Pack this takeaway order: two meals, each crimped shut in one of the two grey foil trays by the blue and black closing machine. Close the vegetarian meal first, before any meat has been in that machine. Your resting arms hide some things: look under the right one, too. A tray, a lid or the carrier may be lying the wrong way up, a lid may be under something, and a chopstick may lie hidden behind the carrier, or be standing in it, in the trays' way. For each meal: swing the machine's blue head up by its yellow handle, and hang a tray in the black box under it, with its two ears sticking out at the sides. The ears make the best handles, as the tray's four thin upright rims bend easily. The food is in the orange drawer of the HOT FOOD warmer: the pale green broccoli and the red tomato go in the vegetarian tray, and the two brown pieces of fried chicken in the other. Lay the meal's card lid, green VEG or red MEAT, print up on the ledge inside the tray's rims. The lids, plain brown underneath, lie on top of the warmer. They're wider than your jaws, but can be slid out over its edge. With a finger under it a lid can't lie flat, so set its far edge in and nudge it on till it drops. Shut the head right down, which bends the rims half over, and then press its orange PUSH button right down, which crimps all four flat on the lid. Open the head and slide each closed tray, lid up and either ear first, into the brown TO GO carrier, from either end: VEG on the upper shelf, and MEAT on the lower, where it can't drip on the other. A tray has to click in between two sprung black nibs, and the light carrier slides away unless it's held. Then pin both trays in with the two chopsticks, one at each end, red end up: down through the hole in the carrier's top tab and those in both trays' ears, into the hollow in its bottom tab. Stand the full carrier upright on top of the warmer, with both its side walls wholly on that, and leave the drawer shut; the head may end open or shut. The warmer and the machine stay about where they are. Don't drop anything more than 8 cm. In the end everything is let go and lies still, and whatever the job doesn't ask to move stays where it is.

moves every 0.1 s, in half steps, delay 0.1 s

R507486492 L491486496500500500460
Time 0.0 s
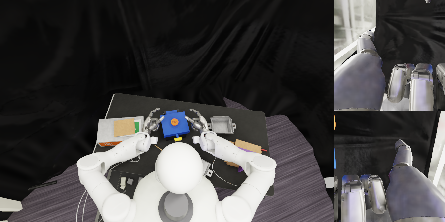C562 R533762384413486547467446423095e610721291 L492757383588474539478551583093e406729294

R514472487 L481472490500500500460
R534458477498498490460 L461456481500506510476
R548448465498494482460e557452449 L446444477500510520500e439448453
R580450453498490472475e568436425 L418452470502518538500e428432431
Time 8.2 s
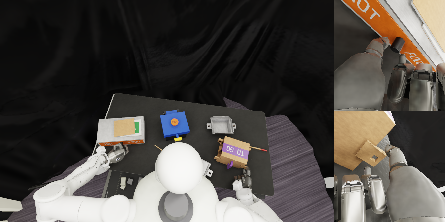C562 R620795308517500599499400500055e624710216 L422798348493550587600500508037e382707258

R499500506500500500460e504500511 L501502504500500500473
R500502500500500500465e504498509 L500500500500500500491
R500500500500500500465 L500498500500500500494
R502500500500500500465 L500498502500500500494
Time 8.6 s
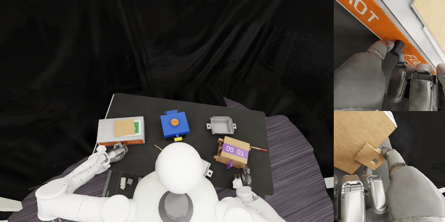C562 R620795309517500599499400500038e625710217 L422798348493550587600500508018e383707260

L500500502500500500494
L500500502500500500504
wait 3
R500486500 L501500484
R500474500 L503500465
R498454500 L505500446
R498438500 L505498434
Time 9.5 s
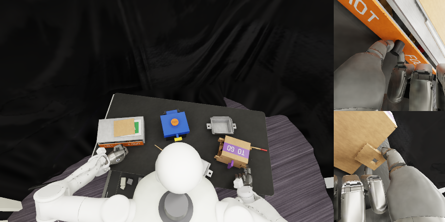C562 R621789309517500599499400500038e625706215 L423798341493550586600500508018e382706255

R500446498 L505498427
R501456496 L505500427
R500478498e500480498 L504500432
R500496500e509488514 L505498434
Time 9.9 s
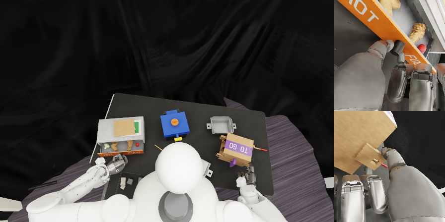C562 R621780309517500599499400500038e624701211 L424798328493550586600500508018e381704246

L503498448
L503500465
L501500484500498500522
L501498496500498500522
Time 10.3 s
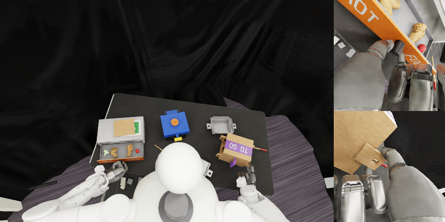C562 R621780309516500599499400500038e625699213 L425798318493550586600500508023e382701240

L500500500500500500513
hold
hold
hold
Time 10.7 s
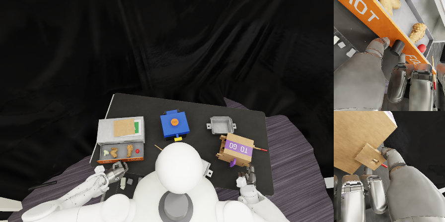C562 R621780309517500599499400500038e625699213 L425798318493550586600500508034e382701239

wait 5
R498498502499492494490 L501490484
R497496505500484488490 L503480467
R493488516500470482490 L504476460503504504500
R489478527501458477490 L507474458506510507500
R487474533501452477490 L527472474508526511500
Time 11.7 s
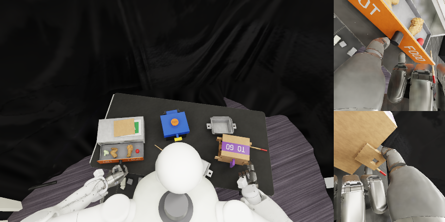C562 R620777311499498600488401498038e625696214 L426794311495548587600502505034e383698233

R485472538502450479490 L543472491509542512500
R484470540502448479490e509474525 L562476512509552514500
R484468540502448479490e510476529 L574480530511556514500
R482468541502448481490 L583484544513558514500
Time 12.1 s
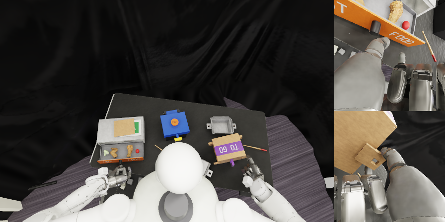C562 R616770320462500592474404489038e627691218 L437789311520543588596512473034e383697234

R482468541504450481490 L586486549512558516500
R482468541504450479490 L589488553514558518500
R484468540504448479490 L591488555518558519500
R484468540504450479490 L590488549525554521500
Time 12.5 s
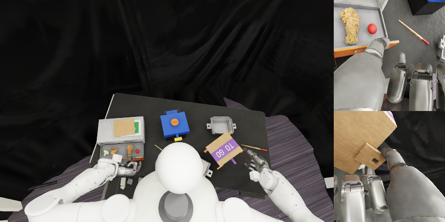C562 R613763329430506571467409474038e629691224 L455786321551539576573527437034e382704250

R481468539506450478490 L587488545530548524500
R483470534505450476490 L584490540536544525500
R482472532505452474490 L579490537542540524500
R482472530506452472490 L574488534544536524500
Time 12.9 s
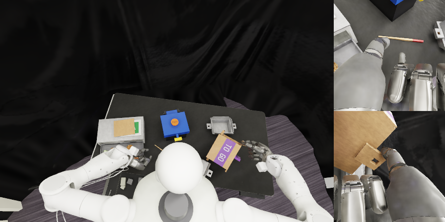C562 R609756337410518540464417457038e631692232 L473784330570534563540555427034e385709269

R481474528508454472490 L572488532546534523500
R480480523508456470490 L568490533548534523500
R479482519510458467490 L567490535548534523500e540494573
R479486515511460463490 L569494537546534525500e549488580
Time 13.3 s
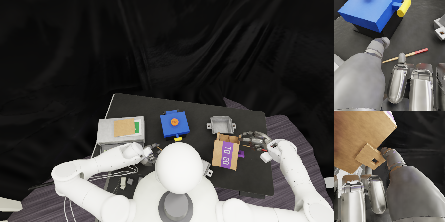C562 R605751342408537510465428440038e632694242 L488782337580527554510582444034e392711284

R476490513512462461490 L574492540544536526500
R473494508514466458490 L578500539540536524500
R470498504514470458490 L580506539535534523500
R468502505515474456490 L565508527524526515500
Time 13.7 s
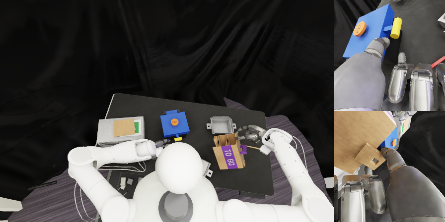C562 R599750344423564490464445424038e632694247 L504782346587527541482595474034e404710299

R466506503517474454490 L547510519512516510500
R465512501519476453490 L524506509505508505500e532482526
R464514501519478453490 L508500500e515480513
R463518500517478454490
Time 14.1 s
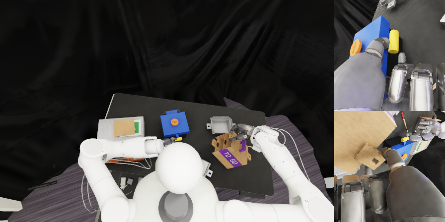C562 R592752344453587488465469412038e632694249 L512784349589530534474595484034e413708307

R463522500517476454490
R463528498515474454490
R465532497515474454490
R469542498511472457490 Le508484507
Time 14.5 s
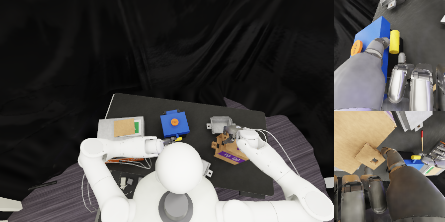C562 R584757343488599493476491403038e632694254 L512783349589530534474595485034e414707308

R471550498508472460490 Le510480508
R481546498504478469490
R492540500502482479490
R498522500500490490490
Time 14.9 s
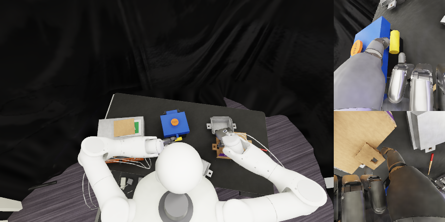C562 R579768343517598499495500400038e630696262 L512783349589530534474595485034e415704309

R498506500
hold
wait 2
R500512500 L513506505
R498526500 L529510512
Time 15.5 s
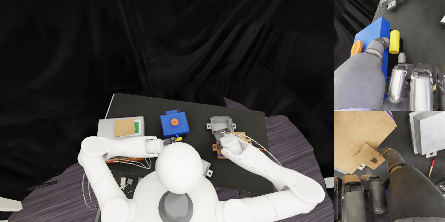C562 R579769343518598499496499400038e630697264 L512784350589530534474595485034e415705309

R498532500500502500490 L531504510
R498532500 L526498507
R500524500 L513482505500496498500
R500516502 L503466504497494495500e498476500
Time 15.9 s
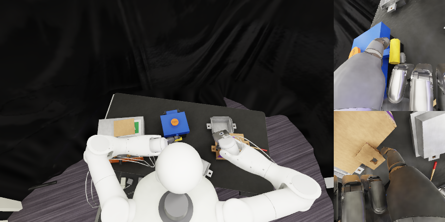C562 R578775343518598498495499400038e629698266 L518784352589530534474595484034e420705311

R500508502502502500522 L497454507496492493500e491468496
R500502500502500500522 L496450509496490493500
R500500500500500500520 L493432518496486489500
L491416524493482485500
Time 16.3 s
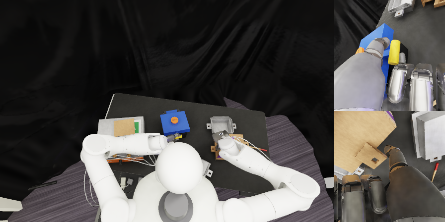C562 R578777343518598499495500400053e629698266 L517774353588526539481596479034e417701310

L489408537492482483500
L487408546492480481500e483458487
L485414554492480481500e490458490
L484418561492480483500
